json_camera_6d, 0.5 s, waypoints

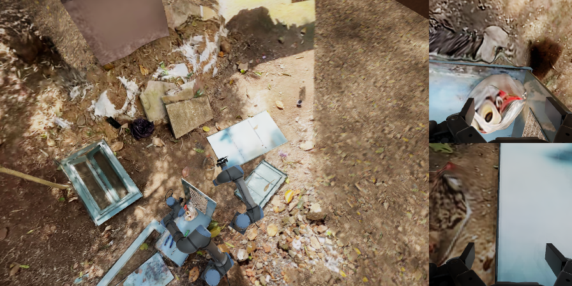R 78 218 2624, -16 -27 95, 88 -48 1, 87. L -347 638 2189, 15 39 91, 44 -85 29, 87. Camera 2518, 0 -41 -91
{"right": {"position": [0.078, 0.218, 2.624], "rotation": [-0.456, -0.833, -0.312, 0.875, -0.484, 0.011], "gripper": 0.087}, "left": {"position": [-0.347, 0.638, 2.189], "rotation": [-0.884, -0.363, 0.296, 0.445, -0.847, 0.290], "gripper": 0.087}}

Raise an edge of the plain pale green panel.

{"right": {"position": [0.091, 0.227, 2.650], "rotation": [-0.458, -0.833, -0.310, 0.875, -0.485, 0.012], "gripper": 0.087}, "left": {"position": [-0.347, 0.638, 2.189], "rotation": [-0.884, -0.362, 0.297, 0.445, -0.847, 0.291], "gripper": 0.088}}
